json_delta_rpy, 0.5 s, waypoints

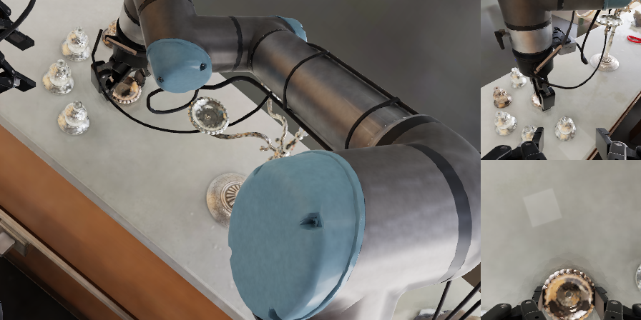R 564 -13 11, 0 0 -100, -72 70 0, 61. L 447 122 161, 24 -67 -71, -94 -34 0, 63. Camera 0 -1 847, 50 -25 -83, 15 -92 36

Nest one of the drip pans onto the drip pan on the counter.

{"right": {"position": {"x": -2.0, "y": -0.4, "z": 14.0}, "rotation": {"roll": -0.4, "pitch": 0.1, "yaw": 0.0}, "grip": 0.89}, "left": {"position": {"x": 0.1, "y": 0.1, "z": -0.2}}}
